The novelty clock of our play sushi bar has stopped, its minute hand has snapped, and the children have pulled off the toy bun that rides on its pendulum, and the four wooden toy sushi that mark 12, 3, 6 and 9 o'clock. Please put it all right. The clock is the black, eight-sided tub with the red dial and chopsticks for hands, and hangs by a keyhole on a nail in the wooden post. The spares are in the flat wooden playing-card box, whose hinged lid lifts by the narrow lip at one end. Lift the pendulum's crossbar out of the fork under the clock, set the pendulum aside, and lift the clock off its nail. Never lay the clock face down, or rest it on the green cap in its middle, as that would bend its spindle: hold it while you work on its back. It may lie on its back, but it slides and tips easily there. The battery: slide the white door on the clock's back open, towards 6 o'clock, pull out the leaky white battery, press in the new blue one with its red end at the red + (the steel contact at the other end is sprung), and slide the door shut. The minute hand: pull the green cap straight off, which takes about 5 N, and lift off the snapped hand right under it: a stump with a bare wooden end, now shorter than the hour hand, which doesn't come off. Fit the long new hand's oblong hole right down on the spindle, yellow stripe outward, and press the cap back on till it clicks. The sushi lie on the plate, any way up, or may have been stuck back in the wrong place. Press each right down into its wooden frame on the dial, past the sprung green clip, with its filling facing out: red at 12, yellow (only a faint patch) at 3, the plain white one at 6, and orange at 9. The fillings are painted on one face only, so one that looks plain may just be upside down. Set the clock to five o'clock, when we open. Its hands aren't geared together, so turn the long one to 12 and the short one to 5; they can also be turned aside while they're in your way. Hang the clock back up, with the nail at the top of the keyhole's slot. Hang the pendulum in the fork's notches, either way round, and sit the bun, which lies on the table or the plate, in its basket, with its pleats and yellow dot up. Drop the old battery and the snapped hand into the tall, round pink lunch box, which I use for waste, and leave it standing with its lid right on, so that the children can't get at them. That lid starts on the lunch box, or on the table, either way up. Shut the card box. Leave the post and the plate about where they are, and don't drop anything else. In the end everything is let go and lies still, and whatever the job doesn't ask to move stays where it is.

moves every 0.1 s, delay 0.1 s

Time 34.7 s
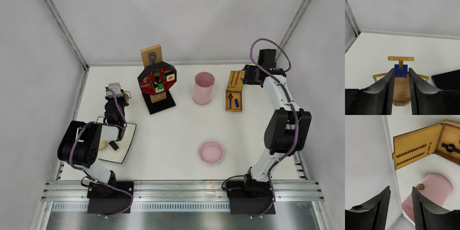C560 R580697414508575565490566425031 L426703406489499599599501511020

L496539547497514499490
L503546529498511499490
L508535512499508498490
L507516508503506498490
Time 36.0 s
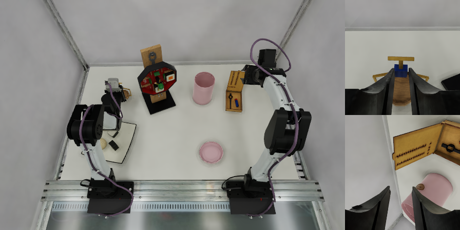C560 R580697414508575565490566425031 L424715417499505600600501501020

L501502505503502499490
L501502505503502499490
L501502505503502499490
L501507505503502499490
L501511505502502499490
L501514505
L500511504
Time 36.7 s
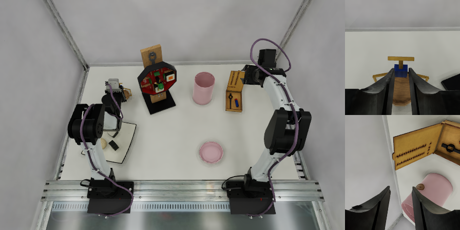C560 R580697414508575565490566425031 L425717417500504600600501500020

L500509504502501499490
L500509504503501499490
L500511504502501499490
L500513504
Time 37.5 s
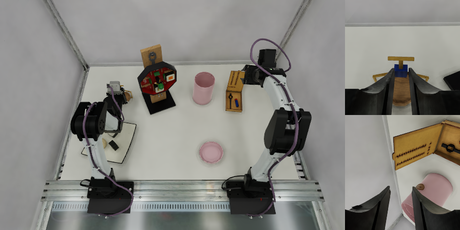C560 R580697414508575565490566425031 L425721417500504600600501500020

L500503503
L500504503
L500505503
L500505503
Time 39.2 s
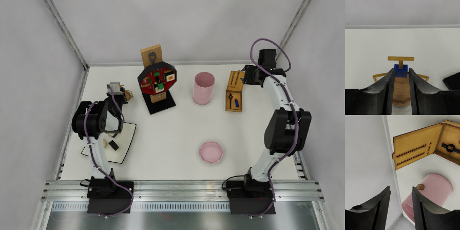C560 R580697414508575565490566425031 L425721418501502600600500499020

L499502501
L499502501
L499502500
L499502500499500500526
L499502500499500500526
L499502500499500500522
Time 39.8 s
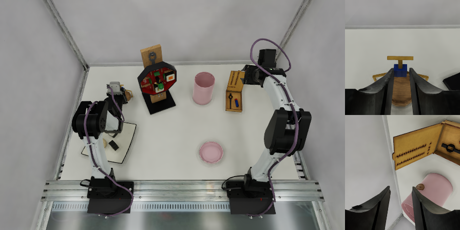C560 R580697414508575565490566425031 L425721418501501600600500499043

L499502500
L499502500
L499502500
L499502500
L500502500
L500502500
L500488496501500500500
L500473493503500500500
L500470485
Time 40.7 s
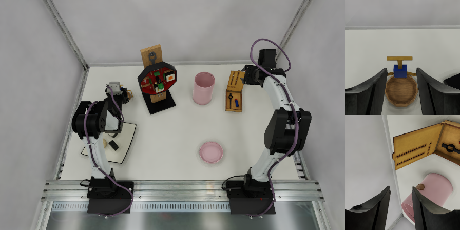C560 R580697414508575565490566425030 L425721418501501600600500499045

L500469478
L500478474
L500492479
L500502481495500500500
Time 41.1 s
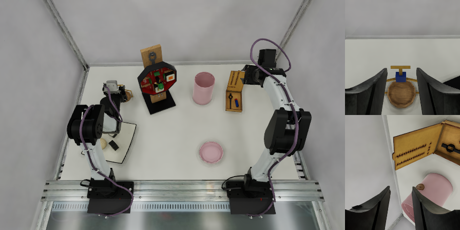C560 R580697414508575565490566425030 L425711414501495600600500499045

L500505482495500500500
L500505481494500500500
L500503482496500500500
L500502483496500500500
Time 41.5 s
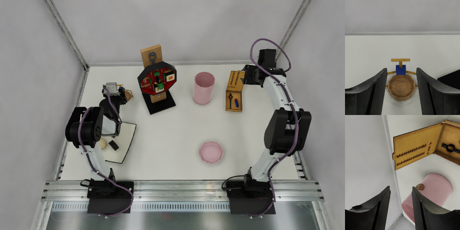C560 R580697414508575565490566425030 L425712411501498600600500499045

L500503482496500500500
L500503482496500500500
L500502485496500500500
L500502489497500500500
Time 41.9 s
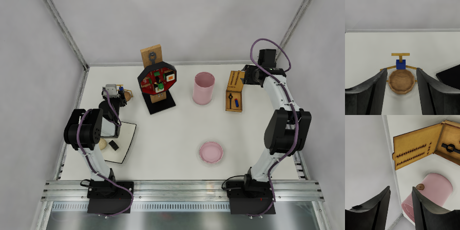C560 R580697414508575565490566425030 L425712408501499600600500499045

L500502491497500500500
L500503491497500500500
L500503491497500500500
L500503491497500500500
L500503491497500500500
L500503491497500500500
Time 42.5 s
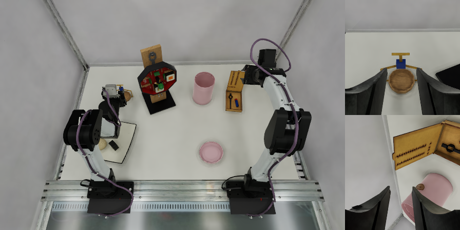C560 R580697414508575565490566425030 L425712408501500600600500499045

L500502493
L500501496
L500502499
L500503499
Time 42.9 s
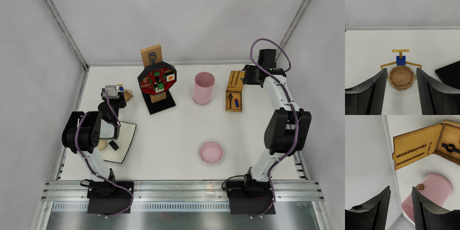C560 R580697414508575565490566425030 L425712406501501600600500499045

L500503499
L500502499
L500502499
L500502499
L500502499
L500502499
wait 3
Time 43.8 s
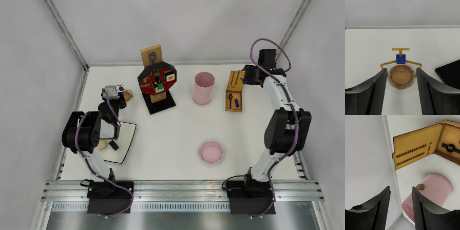C560 R580697414508575565490566425030 L425713406501502600600500499045

hold
L505491492501499502483
L511483485502499505483
L519467471506498511487
L524455464509497516500
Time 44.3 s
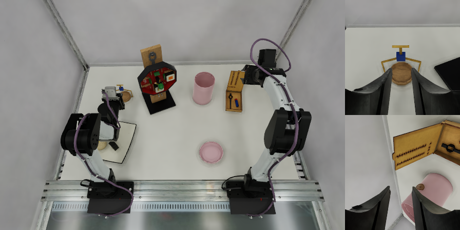C560 R580697414508575565490566425030 L426709402501501600600501499028

L528451458511496522500
L526453458510493525500
L527458461510491528500
L529463464508490529500
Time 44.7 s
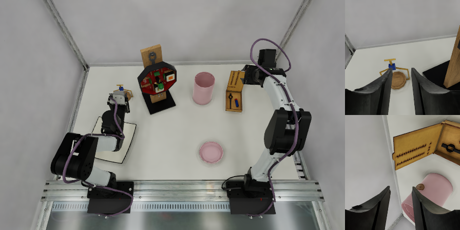C560 R580697414508575565490566425030 L439691388504485599598519498028

L531466468508488531500
L533467471508487532500
L537466477509486532500
L540458483513486531500
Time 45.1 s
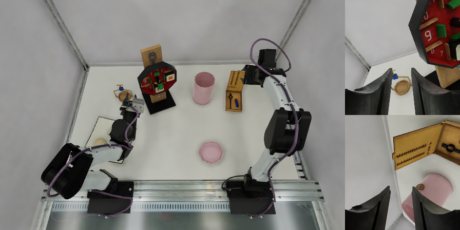C560 R580697414508575565490566425030 L452683379508478597591542502028

L545452494516486529500
L549455502516486529500
L535466514513487525500
L520474522511489520500
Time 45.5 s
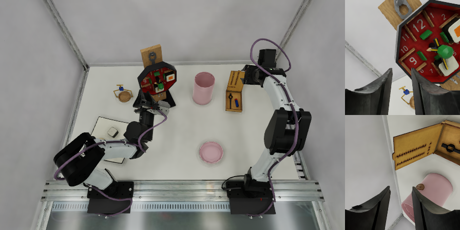C560 R580697414508575565490566425030 L471671377511466593574566515028

L506484518507492513500
L501490512505495508500
L504493505504498505500
L508495503503500503500
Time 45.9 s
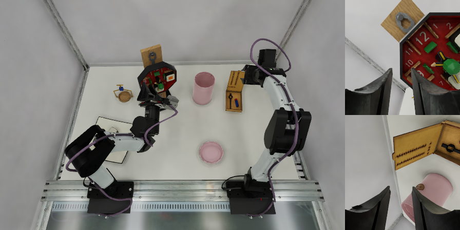C560 R580697414508575565490566425030 L470668381507463593566571523028

L508496503502500502500
L508497504
L508497504
L508497504
L508497504
L508497504
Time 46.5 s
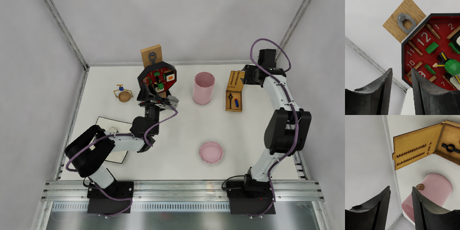C560 R580697414508575565490566425030 L470667381507462592566572524028

L508498503
L506500502
L504500500
L503499499
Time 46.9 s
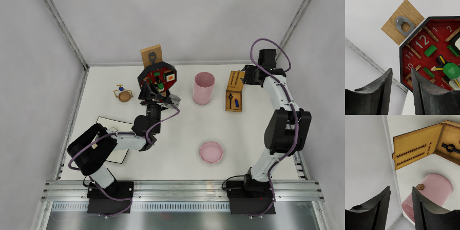C560 R580697414508575565490566425030 L472667382508462592564572524028

L502498499
L503498499
L503499499
L503499499
L503499499
L503499499
L503499499
L502499499
hold
L496499509502501500500
L492499518
L493499518
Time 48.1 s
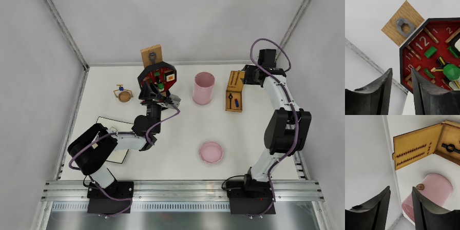C560 R580697414508575565490566425030 L472667383508461592564573525028

L490499519502501499500
L493500517501502498500
L496502514500503498500
L495502514
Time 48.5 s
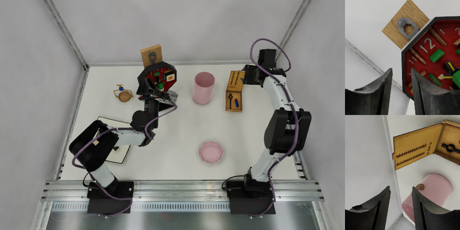C560 R580697414508575565490566425030 L469666388508458591563572527028

L496503513
L496503513
L497506511
L497507511
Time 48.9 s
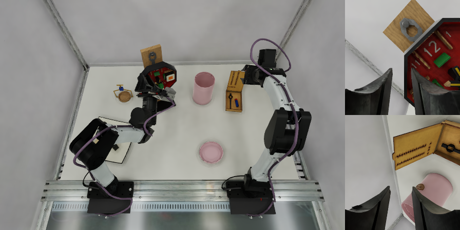C560 R580697414508575565490566425030 L468665391509457590565571528028

L497507511
L496506513
L495506513
L497506510
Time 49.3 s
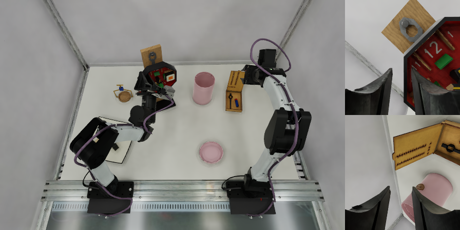C560 R580697414508575565490566425030 L467665393509457590565571528028

L498507507
L499507505
L499507504
L498507504
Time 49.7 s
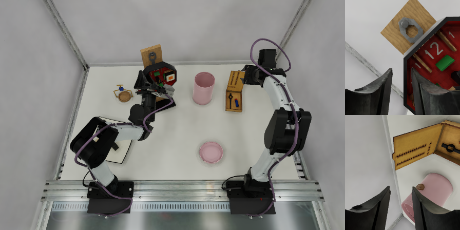C560 R580697414508575565490566425030 L467665394509457590565571527028

L498507504
L498507504
L498507504
L498507504
L498506504
L498505503
L499503502
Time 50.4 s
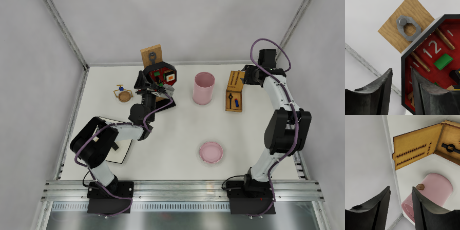C560 R580697414508575565490566425030 L467666395509459591565571526028

L499502501
hold
L499501500500499500472
L499501500500499500472
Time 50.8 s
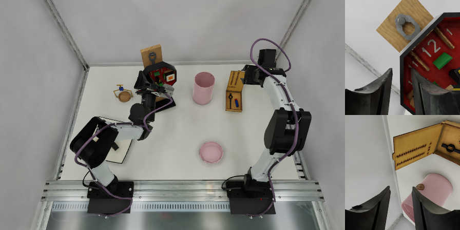C560 R580697414508575565490566425030 L467666395510459591565571525018

L499501500500499500483
hold
hold
hold
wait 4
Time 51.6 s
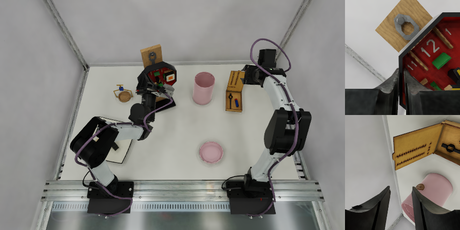C560 R580697414508575565490566425030 L467666395510459591565571525005

hold
L499496500
L499492500499499500496
L500492500
L500492500
L499492499
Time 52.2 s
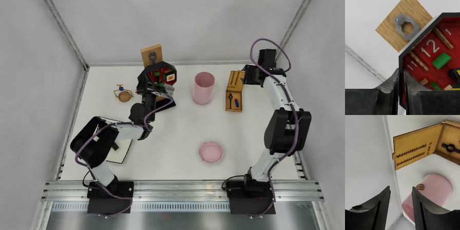C560 R580697414508575565490566425030 L467666395510460591565572525005

L499493498
L499493498
L499493498
L499493498
L499493498
L499493499
L499493499
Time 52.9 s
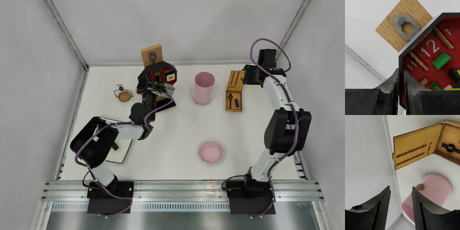C560 R580697414508575565490566425030 L467666395510460591565572524005

L499493498
L498494498
L498494498
L498494498
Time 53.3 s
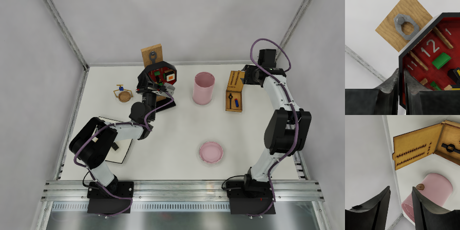C560 R580697414508575565490566425030 L467666395510461592565573524005

L498494498
L498494498
L498494498
L498494498
L498494498
L498495498
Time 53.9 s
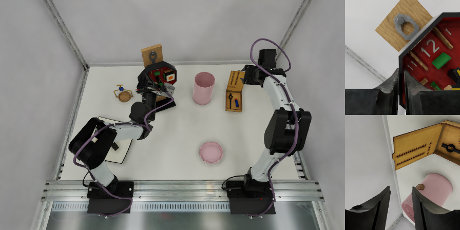C560 R580697414508575565490566425030 L467666395510462592564573524005

L499495498
L499495498
L498495498
L498495498
L499495498
L499495498
L499493498
L499491498501501498496
L499489498
L499487498
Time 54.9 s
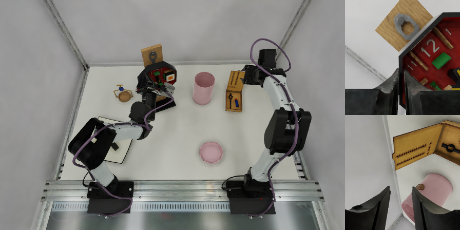C560 R580697414508575565490566425030 L467666395510463592563574523005

L500486498502500497496
L500485498502500496496
L500483498502501496496
L499482497503501495496
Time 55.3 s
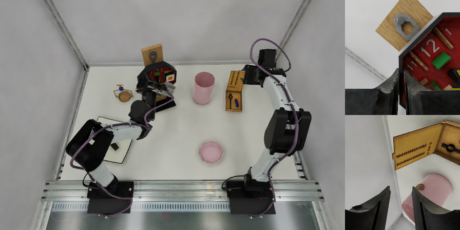C560 R580697414508575565490566425030 L468665395510465593562575521005

L499482497503501495496
L499483497504501494496
L499484497505501494496
L499484497505501493496
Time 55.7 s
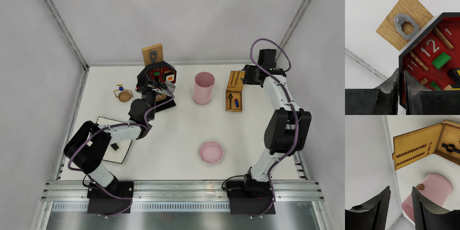C560 R580697414508575565490566425030 L468665395511467594561577520005

L499484497506501493496
L499484497506501493496
L499484497506501493496
L499484497506501493496
L499484497506501493496
L499484497506501494496
L499485497505501494496
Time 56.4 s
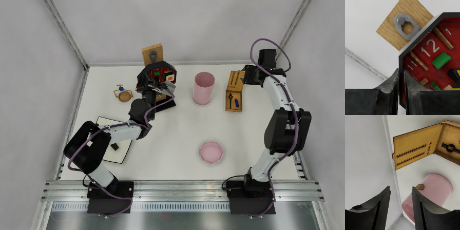C560 R580697414508575565490566425030 L468664395510467594562576520005

L498487497505501495496
L497488497505501495496
L497488497505501496496
L497488497505500496496
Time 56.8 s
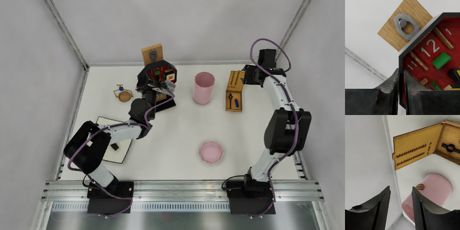C560 R580697414508575565490566425030 L468664395510466594563575520005

L497488497505500496496
L497488497505500496496
L497488497505500496496
L497488497505500496496
L497490497504500496496
L498493498503500497496
L499496499
hold
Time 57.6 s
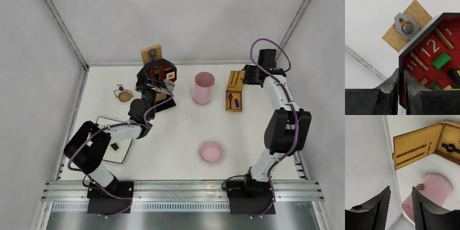C560 R580697414508575565490566425030 L467661395508463593565572523005

hold
L501503500
L501503500
L501504500
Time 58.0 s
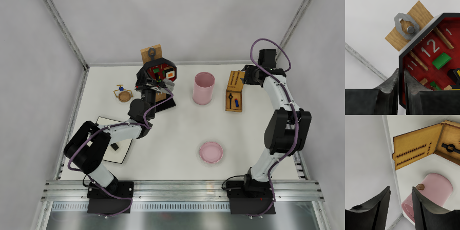C560 R580697414508575565490566425030 L467661395508462592566571524005

L501505500
L501505500
L502506501
L502506501
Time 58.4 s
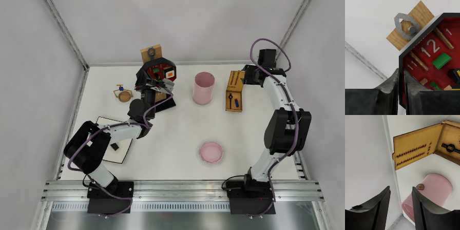C560 R580697414508575565490566425030 L467660394507462592566571524005

L502506501
L502506501
L502506501
L502506501
L502506501
L502506501
L502506501
L502506501
L502506500
L502506500
L502506500
L502505500
L502505500
L502505501
L502505501
L502505501
L502505501
L502505501
L502505500
L502505500
L502505500
L502504501
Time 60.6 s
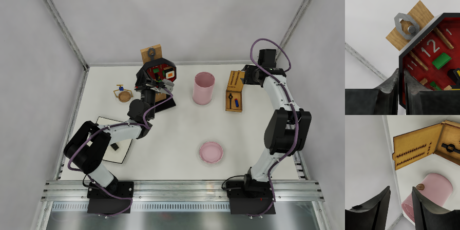C560 R580697414508575565490566425030 L467661394508462592566571524005

L501504501
L501504501
L501503501
L501503501
L501503500
L501503500
L501503500
L501504500
L501503500
L501503500
L501503501
L501502501
L501502501
L501503501
L501503501
L501502501
L501502500
L501502500
L501502500
L501502501
L501502500
L501502500
L501502500
L501502500
L501502500
L501502500
L501502500
L501502500
L501502501
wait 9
L500501500
hold
hold
hold
hold
L501501498
L502501496
L502501496
L500501497
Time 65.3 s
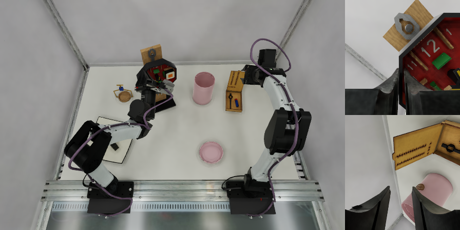C560 R580697414508575565490566425030 L467662395508462592566572523005

L499500497
L499500498
L498499498
L498498498
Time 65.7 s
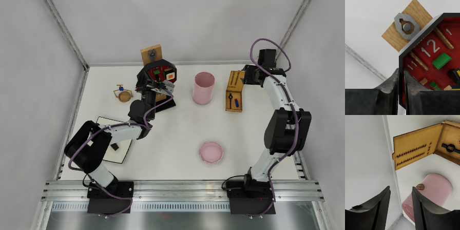C560 R580697414508575565490566425030 L467662394509463592566572523005

L498499498
L498498498
L498498498
L498498498
L498498498
L498498498
L498498498
L498498498
L499498499
L499497499
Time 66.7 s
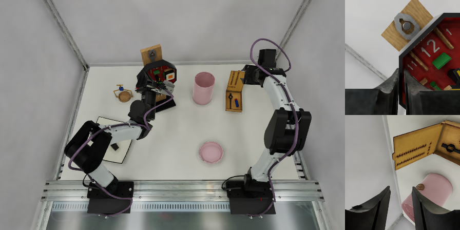C560 R580697414508575565490566425030 L467663394508463593566572523005

L499497499
L499497499
L499496499
L499496499
L499497499
L499497499
L499497499
L499497499
L499497499
L499497499
L499497499
L499497499
L500497497
L501497495
L501497493
L502495492
L501494492
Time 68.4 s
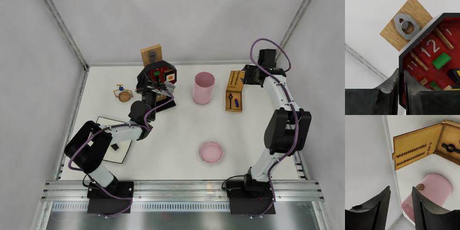C560 R580697414508575565490566425030 L467664394508464593565573523005

L502494490
L502494491
L501494492
L501494493
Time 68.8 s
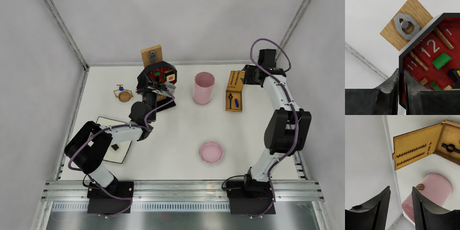C560 R580697414508575565490566425030 L468664393507464593565573523005

L501494494
L501494494
L501494494
L501494494
L501494494
L500494494
L500495496
L499495498
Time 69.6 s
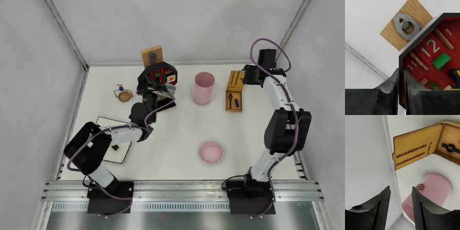C560 R580697414508575565490566425030 L468663392508464593565572523005

L498496500
L497496502
L496497502
L496497502
L496497502
L496496502
L496496502
L496496502
L496496502
R500500500500500500488 L499495496
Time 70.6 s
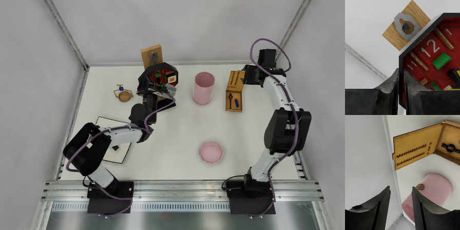C560 R580697414508575565490566425030 L469663391509463593566572522005

R500500500500500500488 L502494489
R500500500500500500491 L505493482
L507493477
L507492476496503495496
